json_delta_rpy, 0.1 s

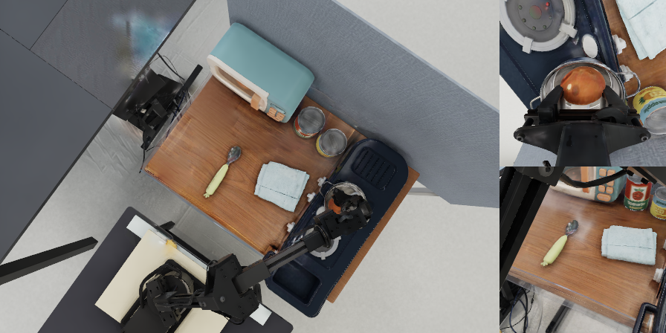R 414 -200 87, 15 -5 -99, 34 94 1, 46. Camera 316 -1 920, 4 4 -100, 60 -80 0

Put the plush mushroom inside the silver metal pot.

{"arm": {"rotation": {"roll": 0.0, "pitch": -0.3, "yaw": -0.1}, "grip": 1.00}}
